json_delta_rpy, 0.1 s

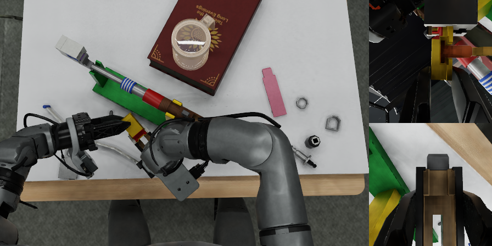R 210 34 90, 5 2 -100, -63 78 -2, 40. L 278 100 160, 23 -93 -28, 50 36 -79, 18. Camera 125 -11 952, 18 -1 -98, -4 -100 0

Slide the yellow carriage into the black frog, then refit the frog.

{"right": {"grip": 0.00}, "left": {"position": {"x": -2.2, "y": -1.8, "z": -2.0}, "grip": 0.00}}
